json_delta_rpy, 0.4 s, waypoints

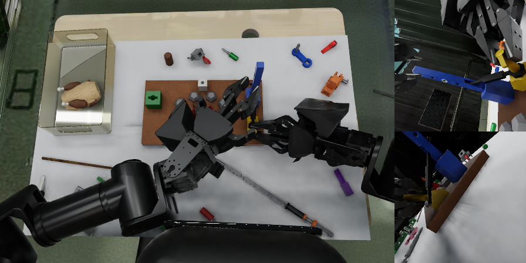R 366 -81 64, 27 89 -37, -81 0 -59, 10. L 409 -52 196, 78 -63 2, 62 76 -21, 23. Camera 137 8 821, 29 6 -96, 1 -100 -6

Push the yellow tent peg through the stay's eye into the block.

{"right": {"position": {"x": 1.0, "y": -1.9, "z": -1.1}, "rotation": {"roll": -0.4, "pitch": 0.1, "yaw": -0.4}, "grip": 0.24}, "left": {"position": {"x": 0.0, "y": 0.2, "z": 0.0}, "grip": 0.29}}
